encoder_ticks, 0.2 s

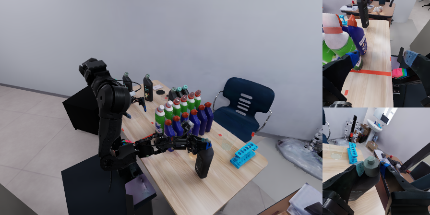R joints -24 23 19 107 -2 -17 -12, 293 -378 254, 85 -51 -9, -41 -77 50, 31. L joints -23 -68 71 115 -30 -26 -11, 155 14 210, 7 -93 -35, -100 -8 0, 93. Camera -120 -639 784, 44 66 -60, 83 -55 0
1771,2310,2269,3266,2025,1860,1907,31,1791,1280,2857,3355,1702,1754,1927,93

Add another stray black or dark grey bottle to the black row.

1718,2340,2316,3311,2079,1920,1929,0,1791,1280,2857,3355,1702,1754,1927,94
